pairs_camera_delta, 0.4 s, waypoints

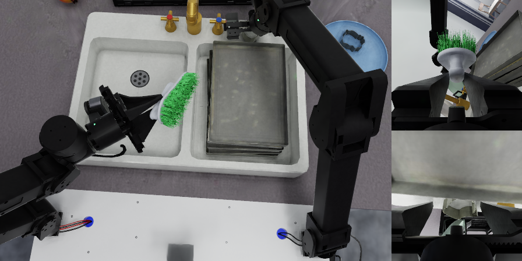R 150 -261 862, -3 -15 99, -100 7 -2, 84. L -71 -53 649, 87 -48 12, 25 64 73, 23. Camera 816, 1 -31 -95

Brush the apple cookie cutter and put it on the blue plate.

R: position x=-1 y=-1 z=-4 rotation rx=+0.1 ry=-0.1 rz=+0.0 grip=-56 | L: rotation rx=+0.0 ry=+0.1 rz=+0.0 grip=-23
